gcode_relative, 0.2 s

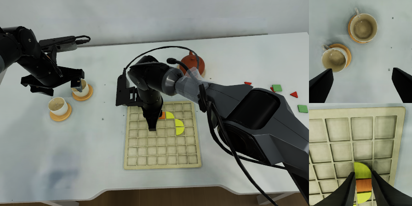R 365 33 21, 6 -3 -100, 100 -1 6, 24. L 411 288 120, 17 -2 -98, 6 -100 3, 83. Camera 20 -2 630, 54 4 -84, -3 -100 -7

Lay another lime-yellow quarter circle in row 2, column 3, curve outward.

T1 G91 G1 X-0.3 Y0.2 Z0.0 A0.0 B0.0 C0.0 S12.3
T2 G91 G1 X0.0 Y0.0 Z0.0 A0.0 B0.0 C0.0 S83.7
